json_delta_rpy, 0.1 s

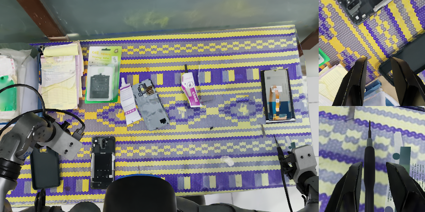R 138 -403 20, 63 16 -76, 23 -97 -1, 28. L 203 233 120, -8 -11 -99, -81 59 0, 28. Camera 109 -22 937, 21 -1 -98, -4 -100 0

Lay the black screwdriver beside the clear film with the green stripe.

{"right": {"grip": 0.35}, "left": {"grip": 0.36}}
